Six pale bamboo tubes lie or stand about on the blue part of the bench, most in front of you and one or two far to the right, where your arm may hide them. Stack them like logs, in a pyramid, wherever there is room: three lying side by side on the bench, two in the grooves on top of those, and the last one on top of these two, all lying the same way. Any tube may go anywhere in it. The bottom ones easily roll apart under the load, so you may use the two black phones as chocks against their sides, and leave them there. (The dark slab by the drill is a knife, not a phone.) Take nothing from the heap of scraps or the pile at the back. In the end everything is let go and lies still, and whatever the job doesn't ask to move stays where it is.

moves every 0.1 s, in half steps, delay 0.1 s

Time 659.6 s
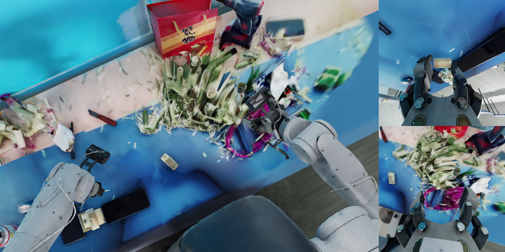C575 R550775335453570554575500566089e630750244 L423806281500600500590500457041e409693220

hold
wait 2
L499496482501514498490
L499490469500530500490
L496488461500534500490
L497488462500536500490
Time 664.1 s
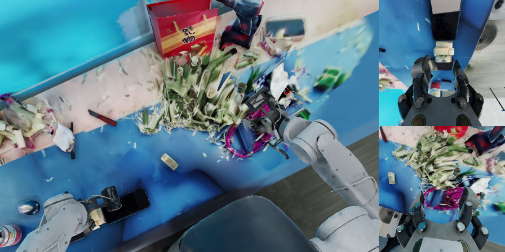C575 R550775335453570554575500566089e630750244 L422798258500600499537499407051e402688198

L544508533500490500514
L558510541500492500519
L557512539500492500512
L555512538500490500514
L557512539500490500509e516526549
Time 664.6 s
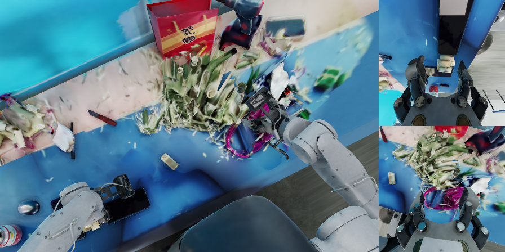C575 R550775335453570554575500566089e630750244 L433800266500600500545500411075e404689209

L557512539500490500509e516530547
L559512539499490497505
L559512539501490498505
L558512541500490500500
L560512538498490499500
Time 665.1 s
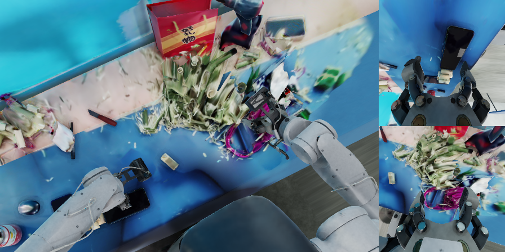C575 R550775335453570554575500566089e630750244 L447803276500600500555500416087e409695221

L558512541500490500500
L556512540500490500500e530534540
L559512539500490500500e533538539
L562512538501488498500
L562512538501490498500
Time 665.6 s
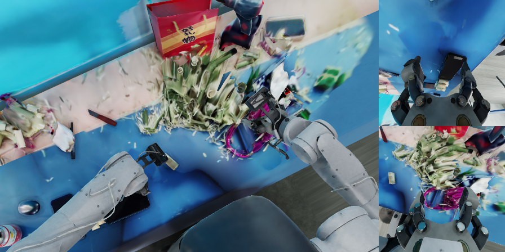C575 R550775335453570554575500566089e630750244 L460805286500600500563500422088e417702232

L557512539500490500500
L559512539498490499500
L538508523
L532506521500494500500
L531508523500492500500
